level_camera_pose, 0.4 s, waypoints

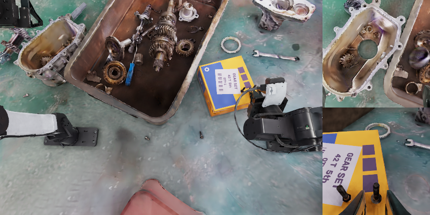R 262 612 253, -13 43 89, 99 -1 15, 22. L -422 411 398, 2 90 43, 100 0 -5, 98. Camera 705, -7 95 31, 100 8 0
R565653313487543589599499515022 L394603350502590543600500495098

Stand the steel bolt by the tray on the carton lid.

R563638312484544588598498518022
